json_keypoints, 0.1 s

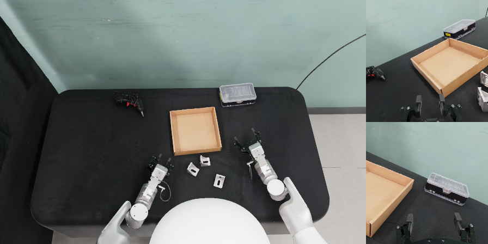R 575 -217 82, 94 32 -13, 35 -89 31, 70. L 474 116 84, 91 -32 -26, -39 -89 -23, 31. Camera 36 39 1186, 48 0 -88, -1 -100 -1
{"right": {"points": [462.9, -255.8, 97.6, 559.7, -177.3, 68.0, 591.0, -256.8, 95.5]}, "left": {"points": [365.2, 154.6, 116.0, 464.3, 92.7, 78.5, 484.1, 138.5, 90.1]}}

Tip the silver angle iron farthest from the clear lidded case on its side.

{"left": {"points": [346.0, 131.6, 117.7, 443.3, 67.8, 78.5, 463.9, 113.8, 88.7]}}
